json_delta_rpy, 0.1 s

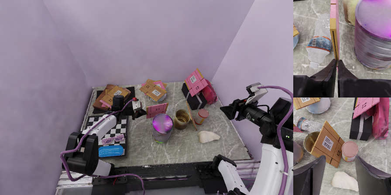R 220 -313 347, 90 26 -34, 28 -96 0, 48. L 323 83 164, 16 -95 -26, -98 -13 -12, 4. Camera -82 72 826, 63 -1 -78, -5 -100 -3

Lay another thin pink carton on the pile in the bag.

{"left": {"position": {"x": 6.9, "y": 10.0, "z": 12.6}, "rotation": {"roll": 1.2, "pitch": -2.3, "yaw": 1.0}, "grip": 0.00}}
